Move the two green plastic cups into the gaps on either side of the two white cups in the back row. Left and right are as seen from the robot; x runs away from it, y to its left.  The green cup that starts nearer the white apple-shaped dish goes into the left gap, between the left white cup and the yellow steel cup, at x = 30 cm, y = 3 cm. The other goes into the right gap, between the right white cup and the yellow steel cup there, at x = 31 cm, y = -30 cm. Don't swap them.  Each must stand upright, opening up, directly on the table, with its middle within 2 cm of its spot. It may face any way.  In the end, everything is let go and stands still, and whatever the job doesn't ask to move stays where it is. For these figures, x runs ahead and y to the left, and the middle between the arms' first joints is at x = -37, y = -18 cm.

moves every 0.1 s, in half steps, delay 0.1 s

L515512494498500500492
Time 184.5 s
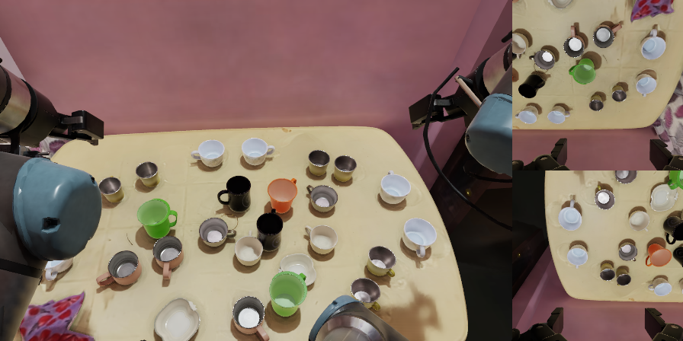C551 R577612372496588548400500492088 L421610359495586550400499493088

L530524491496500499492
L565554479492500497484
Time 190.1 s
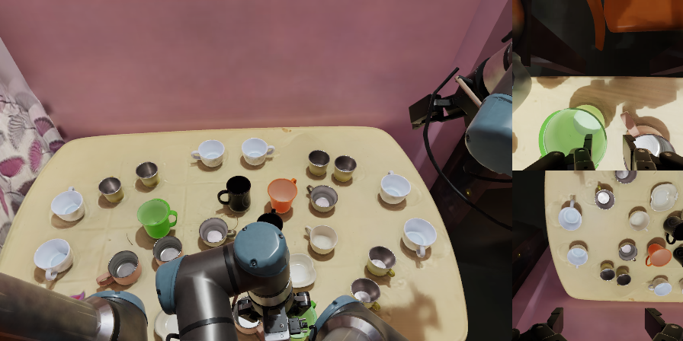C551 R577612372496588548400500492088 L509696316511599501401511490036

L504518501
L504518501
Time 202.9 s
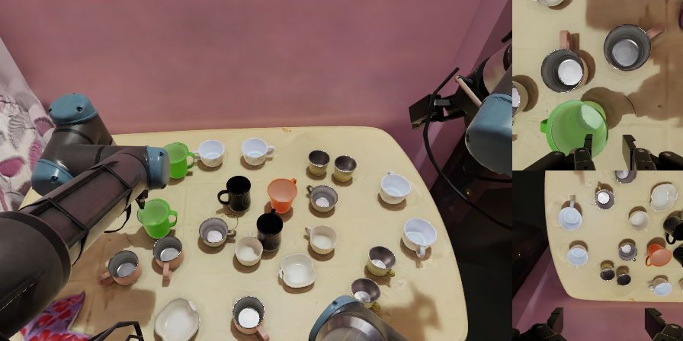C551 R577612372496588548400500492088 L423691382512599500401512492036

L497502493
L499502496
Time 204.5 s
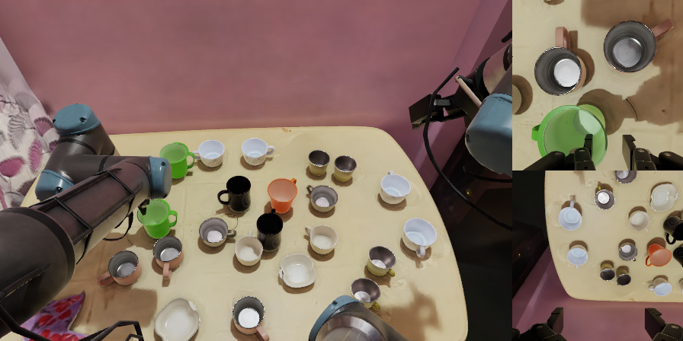C551 R577612372496588548400500492088 L423697381512599501401512492036

L504522501
L504526501
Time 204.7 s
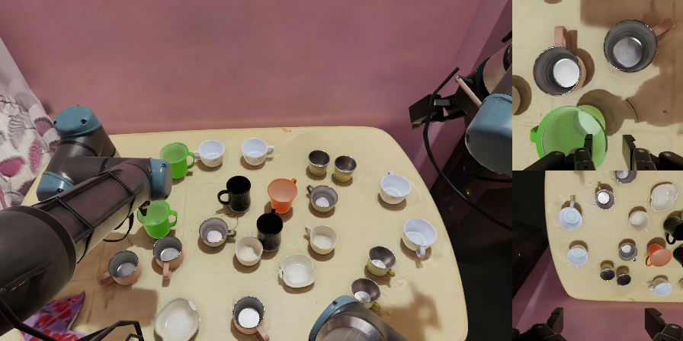C551 R577612372496588548400500492088 L423698381512599501401512492036

L504528501
L504530501
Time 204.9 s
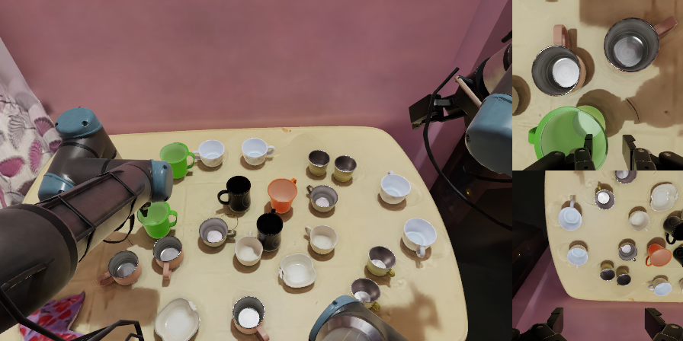C551 R577612372496588548400500492088 L423699381512599501401512492036

L504530499
L502524498500500500464
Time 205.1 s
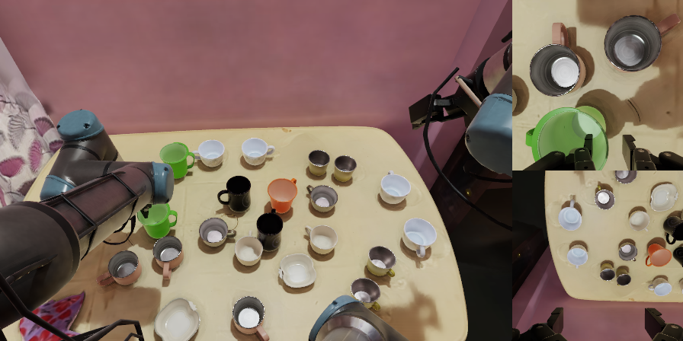C551 R577612372496588548400500492088 L424701381512599501401512492036

L502516498500500500464
L502510498500500500464
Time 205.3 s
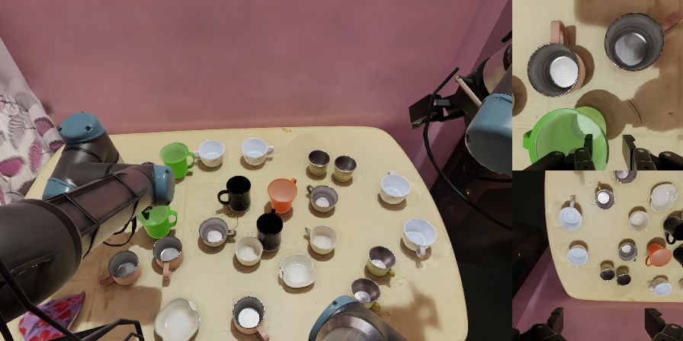C551 R577612372496588548400500492088 L424702381512599501401512492036

L502506500
L500504500500500500475
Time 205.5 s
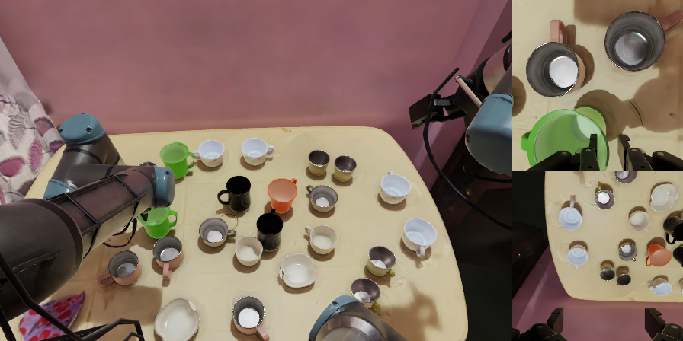C551 R577612372496588548400500492088 L424703381512599501401512492010

L500504500500500500490
L500504500498500500495
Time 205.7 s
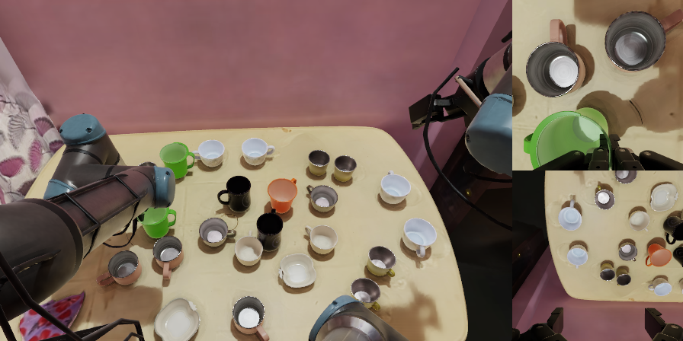C551 R577612372496588548400500492088 L424703382512599501401512492006

L500504498498500500495
L500504498498500500495
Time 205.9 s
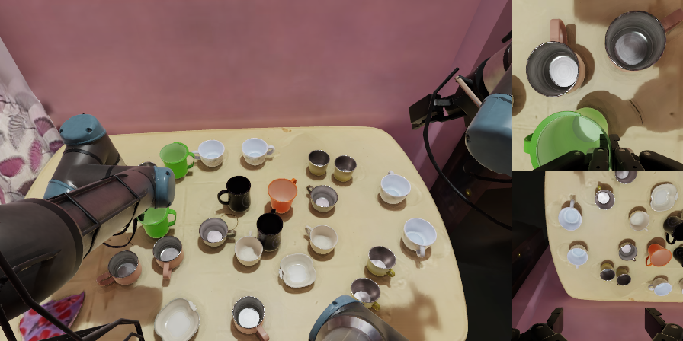C551 R577612372496588548400500492088 L424703382512599501401512492006

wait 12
L500488498
L500472498
L500434498
L500400502
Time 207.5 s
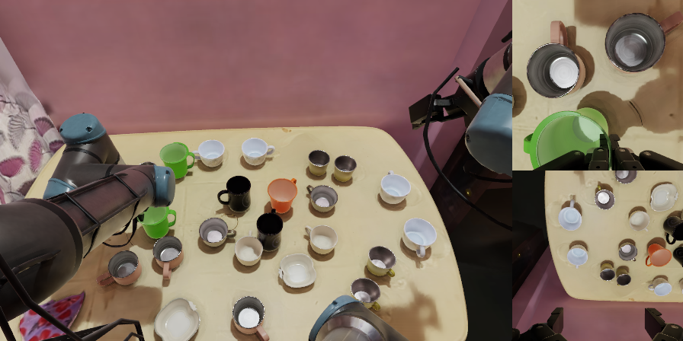C551 R577612372496588548400500492088 L424701381512599500401512492006

L500374502
L500358502
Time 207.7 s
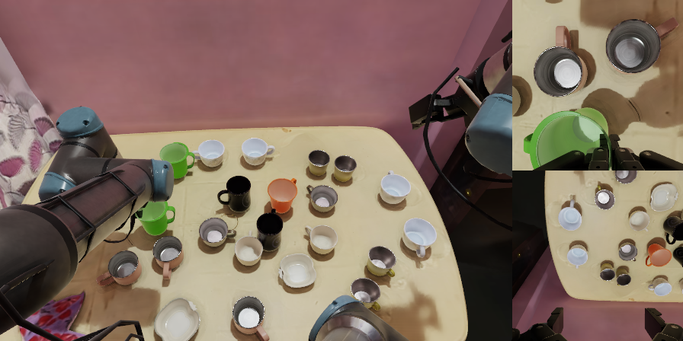C551 R577612372496588548400500492088 L424695381512599500401512492006

L500368500
L500382500
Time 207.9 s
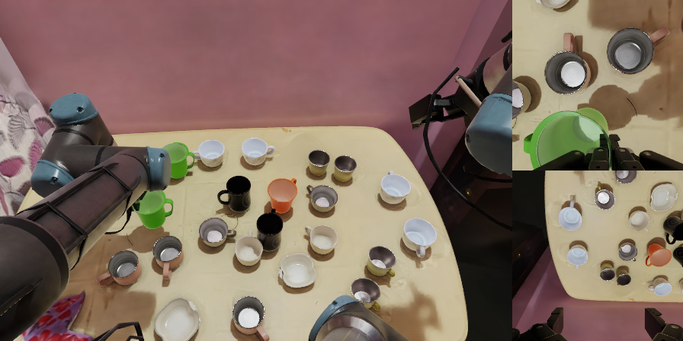C551 R577612372496588548400500492088 L424686382512599500401512492006

L500410498
L500434500
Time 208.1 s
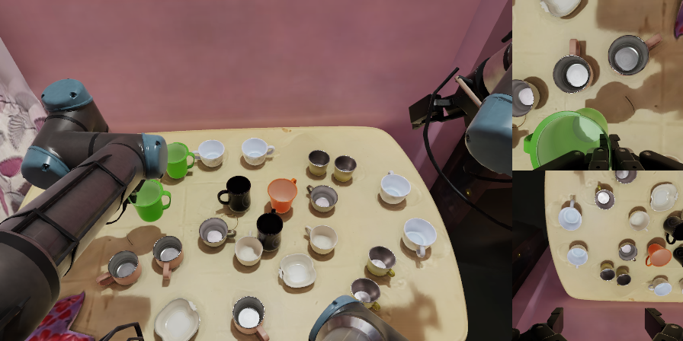C551 R577612372496588548400500492088 L424680381512599500401512492006

L500458500
L500476500
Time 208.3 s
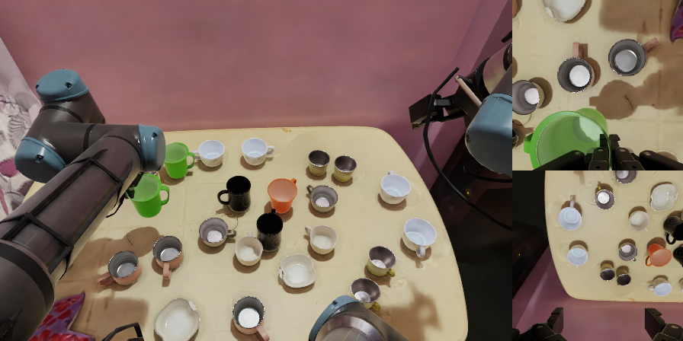C551 R577612372496588548400500492088 L424676381512599500401512492006

L500486500
L500494500
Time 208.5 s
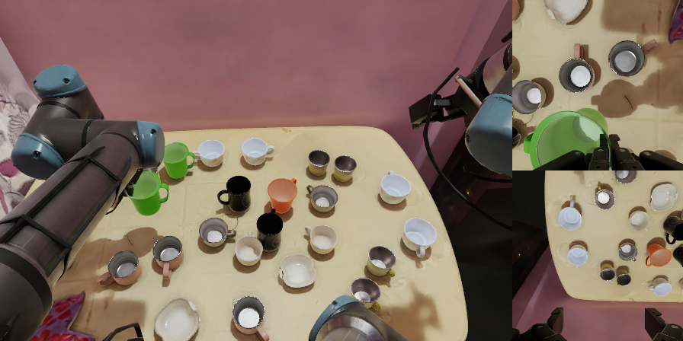C551 R577612372496588548400500492088 L424675381512599500401512492006

L500496500
hold
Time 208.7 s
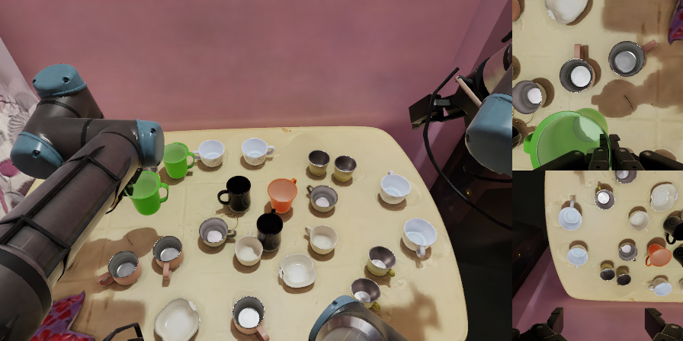C551 R577612372496588548400500492088 L424675381512599500401512492006

hold
L516498511
L533498522500496500495
L572498545500492500495
L607500565500488500495
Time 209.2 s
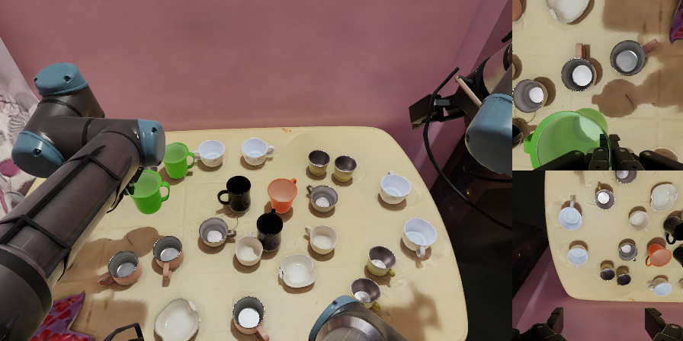C551 R577612372496588548400500492088 L426674383512599501401512491006

L641498587500482500495
L665498601500478500495
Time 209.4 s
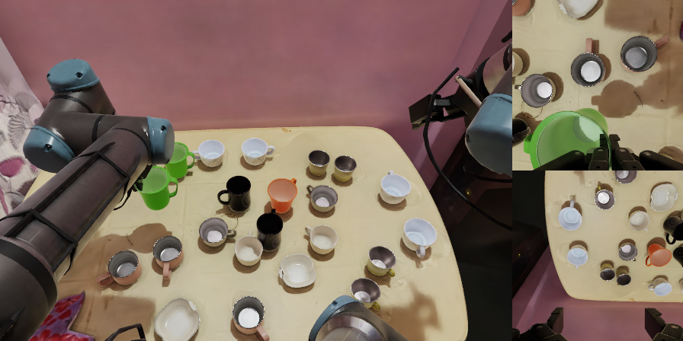C551 R577612372496588548400500492088 L433674387512599501401512488006

L680498610500474500495
L690498613500472500495
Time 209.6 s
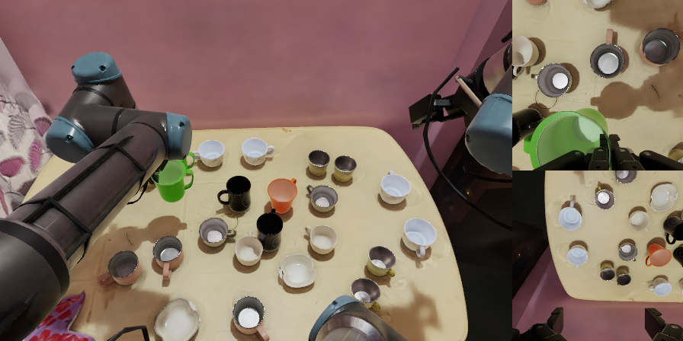C551 R577612372496588548400500492088 L443674393512599502402512483006

L695500616500468500495
L697500617500468500495
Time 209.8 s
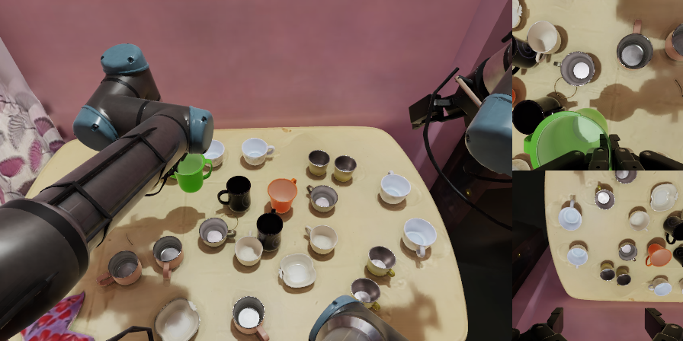C551 R577612372496588548400500492088 L454674400512599502403512477006

L699500617500466500495
L699500619500466500495
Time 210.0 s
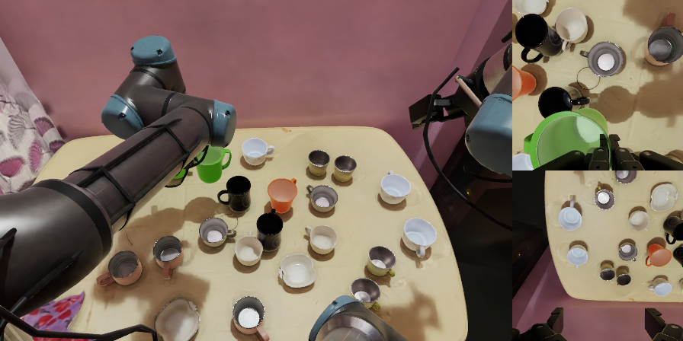C551 R577612372496588548400500492088 L469673409511599503406512469006

L699500619500468500495
L699500617500468500495
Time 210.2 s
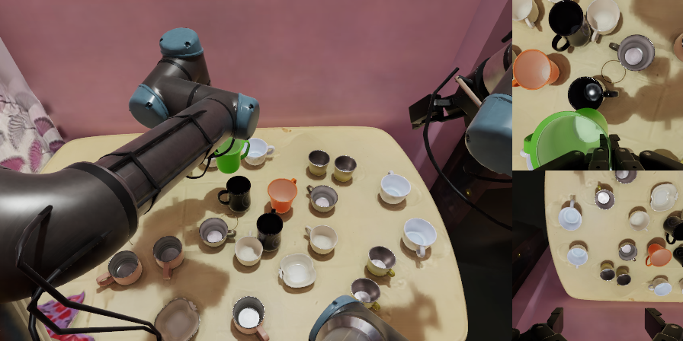C551 R577612372496588548400500492088 L478673415511599504408512464006

L695504616500472500495
L694508614500474500495
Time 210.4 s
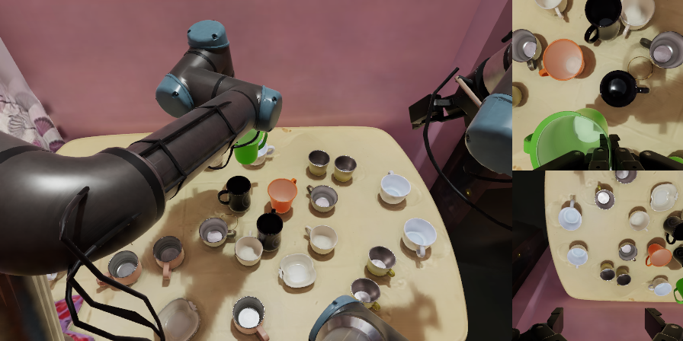C551 R577612372496588548400500492088 L489673422511599505410512458006

L674536601500480500495
L653562589500484500495
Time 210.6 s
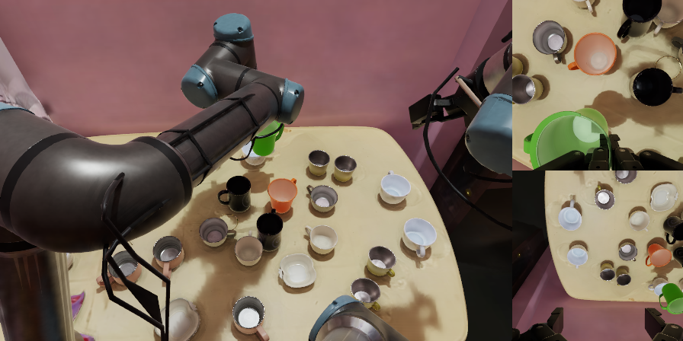C551 R577612372496588548400500492088 L503674430511599506413512452006

L615598566500490502495
L583628547500494502495
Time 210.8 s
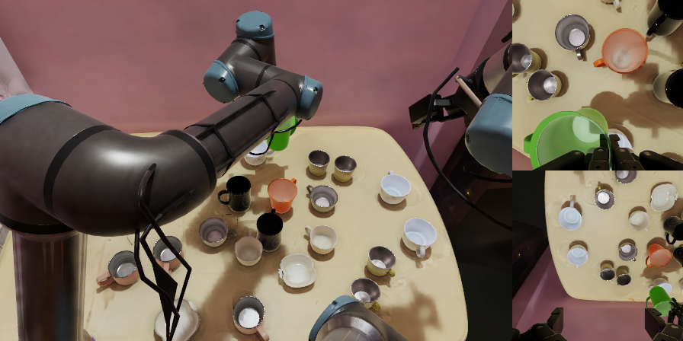C551 R577612372496588548400500492088 L511679434510599506414512450006

L552634529
L530632517
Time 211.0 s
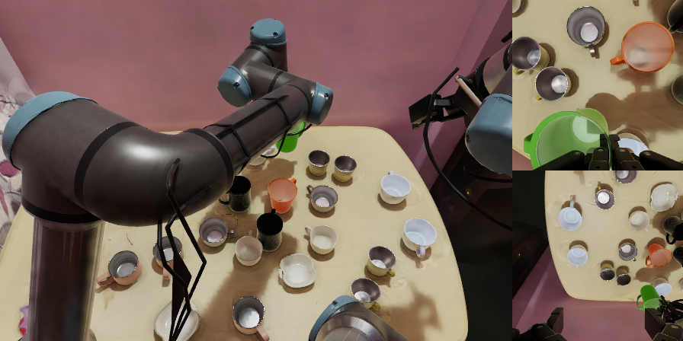C551 R577612372496588548400500492088 L514685436510599506414512450006

L515612509
L506596501
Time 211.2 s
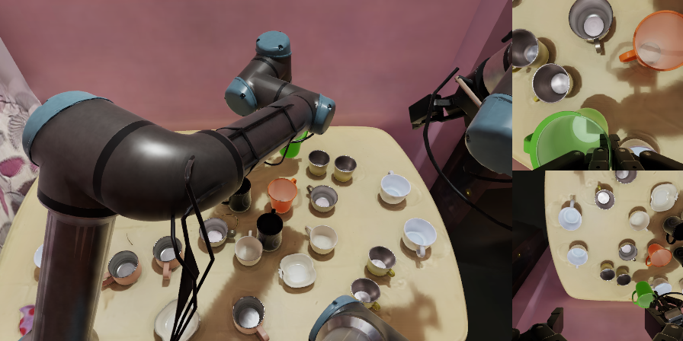C551 R577612372496588548400500492088 L515694437510599506415512449006

L502574500
L502558498
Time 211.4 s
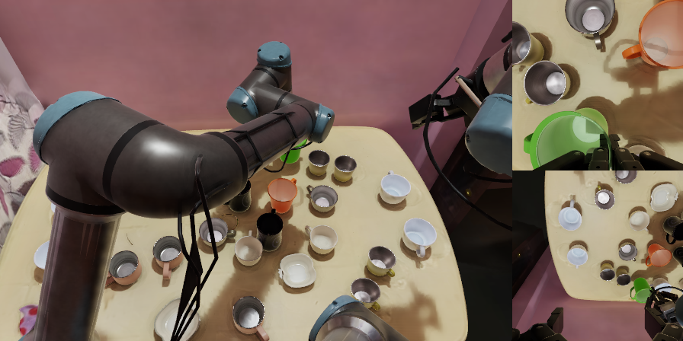C551 R577612372496588548400500492088 L516698437510599506415512449006

L500542498
L500532498
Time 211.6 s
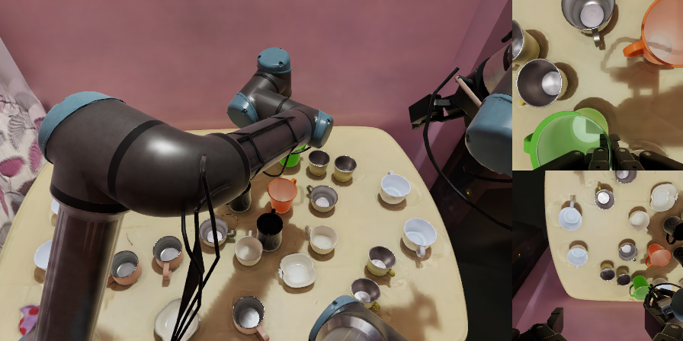C551 R577612372496588548400500492088 L516701437510599506415512449006

L500522498
L500516498
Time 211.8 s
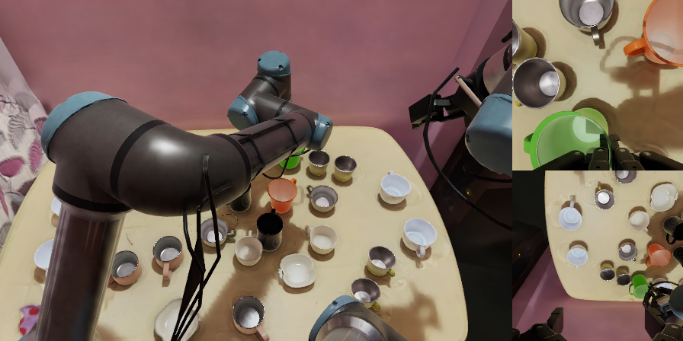C551 R577612372496588548400500492088 L516702437510599506415512449006

L500512498
L500508498
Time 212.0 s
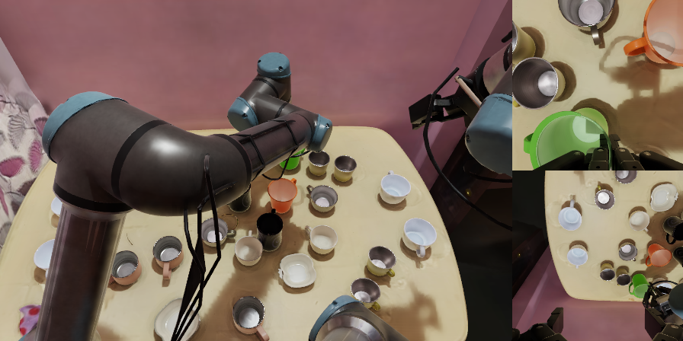C551 R577612372496588548400500492088 L516702437510599506415512449006

L500506500
L500506498
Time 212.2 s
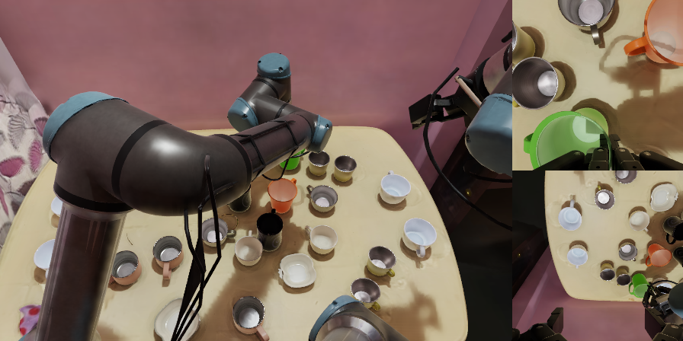C551 R577612372496588548400500492088 L516703437510599506415512449006

L500506498
L500504498
L500502498498500500519
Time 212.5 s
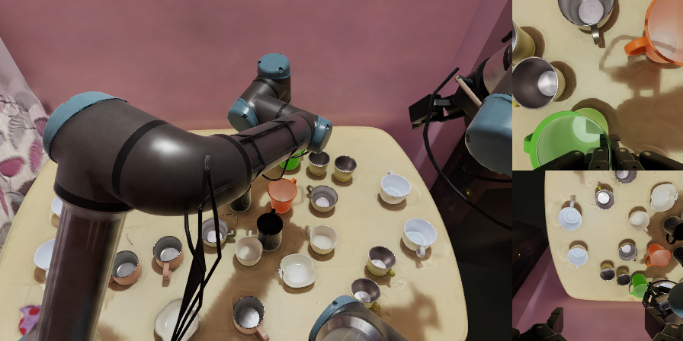C551 R577612372496588548400500492088 L516703437510599506415512449006

L498500498498500500519
L498488498498500500519
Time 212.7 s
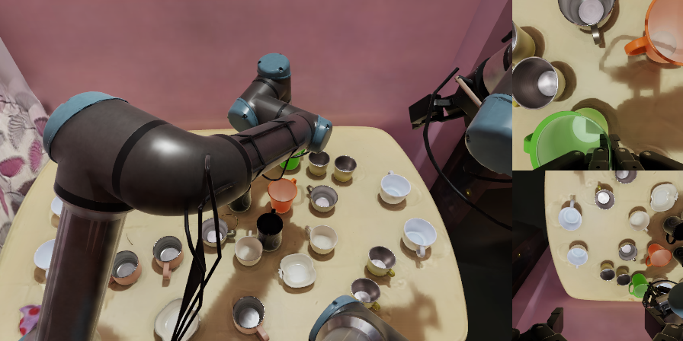C551 R577612372496588548400500492088 L516703437510599506415512449006

L497476495498500500519
L494448497500500500512
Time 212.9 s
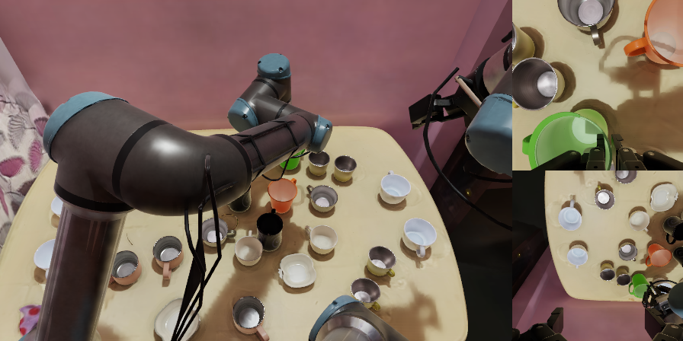C551 R577612372496588548400500492088 L516703437510599505415511449025

L492424497
L490396496
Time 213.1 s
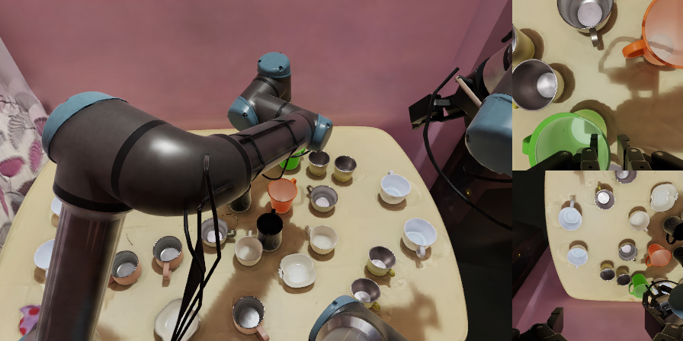C551 R577612372496588548400500492088 L515699437510599505415511449024

L487378496
L487380496
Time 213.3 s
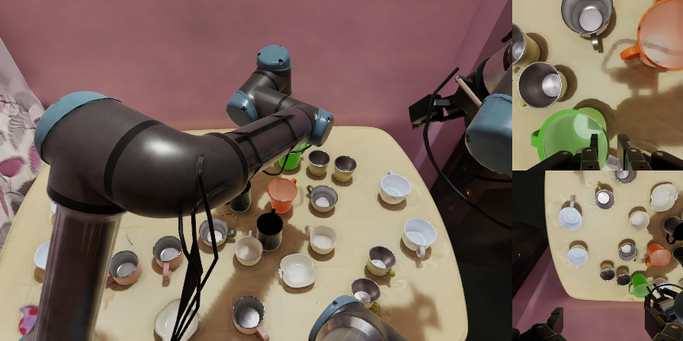C551 R577612372496588548400500492088 L515694436510599505415511449024

L487386496
L489410496
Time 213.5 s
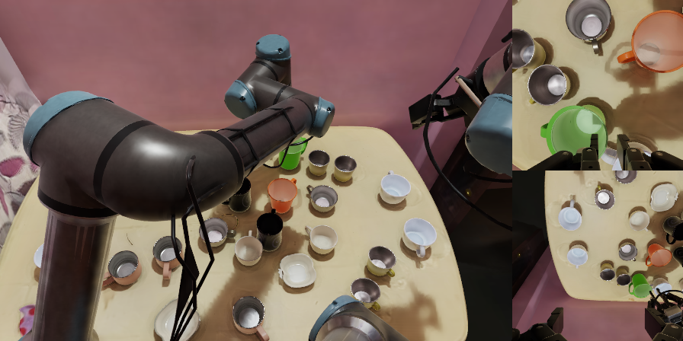C551 R577612372496588548400500492088 L514687436510599505415511449024

L490430498
L494452499
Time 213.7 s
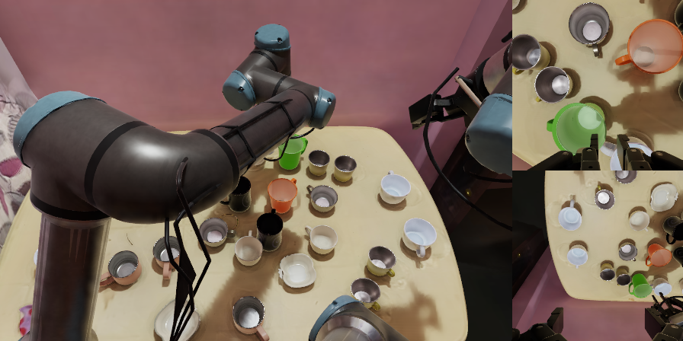C551 R577612372496588548400500492088 L514682436510599506415511449024

L496470501
L498480502
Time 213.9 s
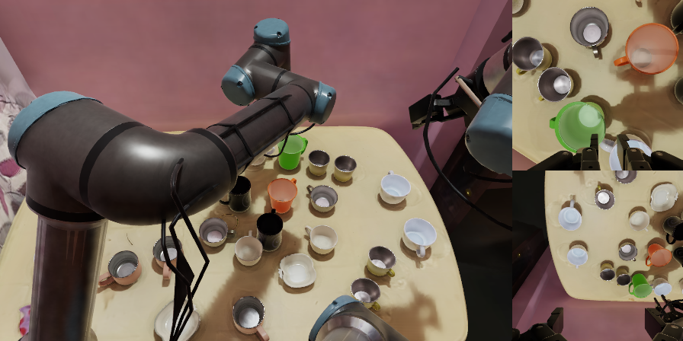C551 R577612372496588548400500492088 L514680436510599506415511449024

L498486502
L498490502
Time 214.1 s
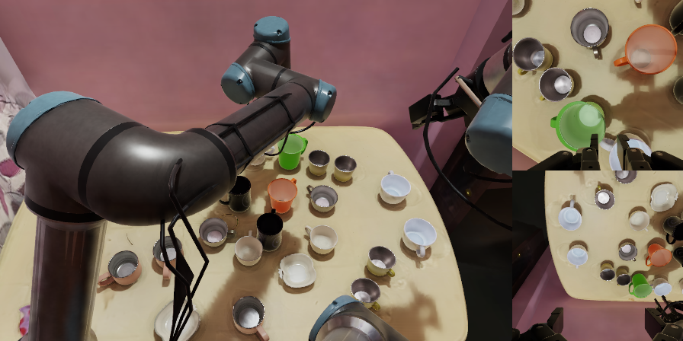C551 R577612372496588548400500492088 L514680436510599506415511449024

L498490502
L498492502
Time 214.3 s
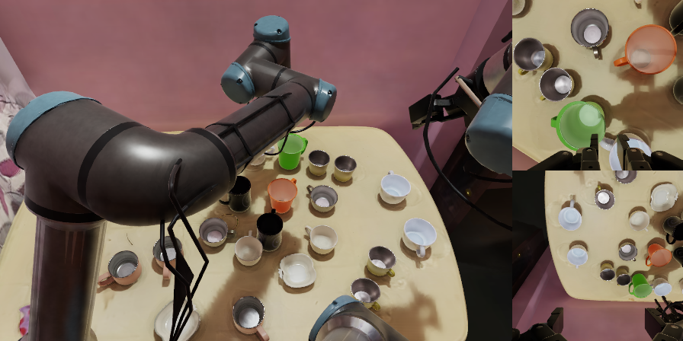C551 R577612372496588548400500492088 L513679436510599506415511449024

L498494502
L498494502
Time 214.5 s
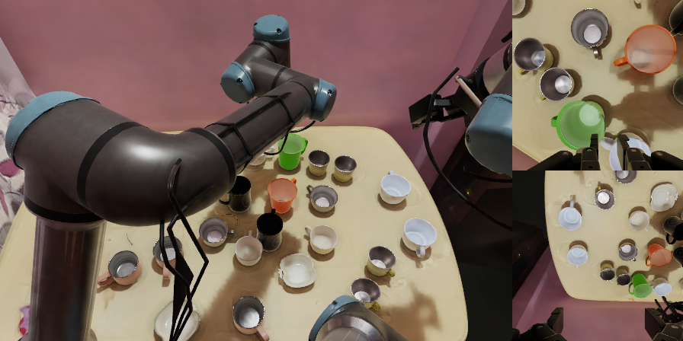C551 R577612372496588548400500492088 L513679436510599506415511449024

L498496500
L500496500
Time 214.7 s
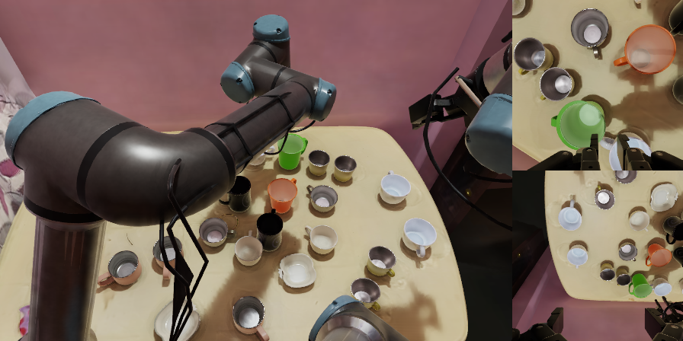C551 R577612372496588548400500492088 L513679436510599506415511449024

hold
hold
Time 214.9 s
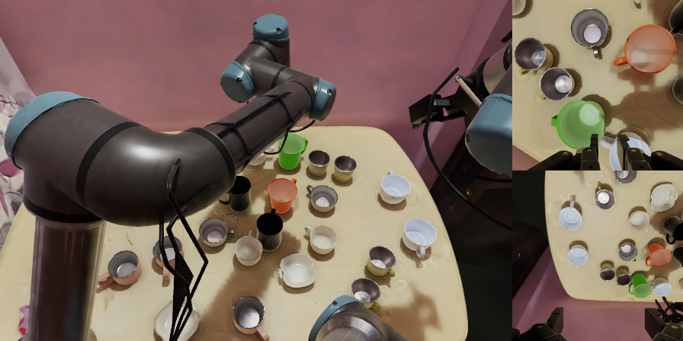C551 R577612372496588548400500492088 L513679436510599506415511449024

hold
hold
